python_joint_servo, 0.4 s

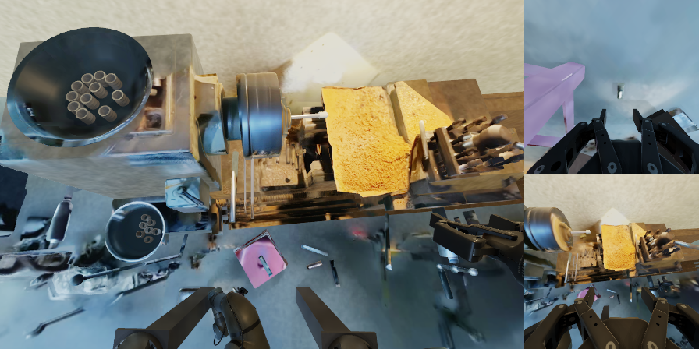R joints -74 -55 -112 -79 82 15, 376 -375 1265, 45 -3 -89, -2 -100 3, 88. L joints -158 -227 -66 12 109 64, 24 122 89, 21 29 -93, -73 68 5, 54. Camera 343 -60 1646, 27 2 -96, 1 -100 -1
right.servo_j([-1.286, -0.965, -1.948, -1.374, 1.435, 0.257])
right.gripper.move(0.088)
left.servo_j([-2.750, -3.963, -1.160, 0.215, 1.909, 1.109])
left.gripper.move(0.054)

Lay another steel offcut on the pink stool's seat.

left.servo_j([-2.790, -4.044, -1.018, 0.119, 1.932, 1.051])
